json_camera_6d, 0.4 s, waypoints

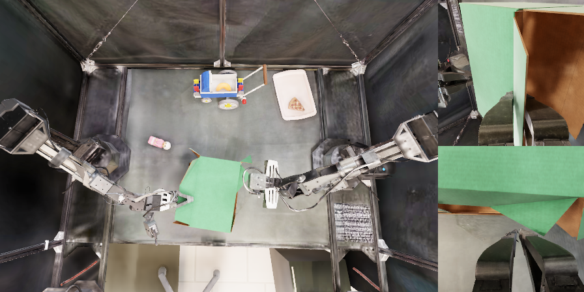R 112 131 856, -59 12 80, 8 -98 20, 0. L -97 180 821, 81 18 56, -58 11 81, 2. Camera 987, -1 -21 -98
{"right": {"position": [0.112, 0.131, 0.856], "rotation": [-0.801, -0.180, -0.571, 0.076, -0.976, 0.202], "gripper": 0.000}, "left": {"position": [-0.097, 0.180, 0.821], "rotation": [-0.083, 0.977, -0.196, -0.582, 0.112, 0.806], "gripper": 0.002}}

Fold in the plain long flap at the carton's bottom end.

{"right": {"position": [0.110, 0.130, 0.852], "rotation": [-0.793, -0.191, -0.579, 0.078, -0.974, 0.214], "gripper": 0.000}, "left": {"position": [-0.096, 0.179, 0.822], "rotation": [-0.079, 0.977, -0.196, -0.584, 0.114, 0.804], "gripper": 0.000}}
